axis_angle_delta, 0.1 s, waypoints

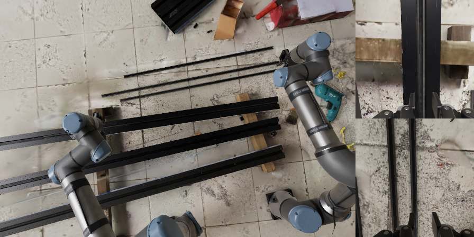R 727 -471 117, 0 1 -100, -100 5 0, 27. L 619 494 175, 0 2 -100, 100 -8 0, 27. Camera 487 147 1198, 9 -2 -100, -23 -97 0

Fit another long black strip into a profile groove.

right position: 4.6 -10.1 -4.6; rotation: 0.60 -0.06 -0.80 0.9; gripper: 2.6
left position: 0.0 0.0 0.1; rotation: -0.58 0.31 0.76 0.8; gripper: 2.7
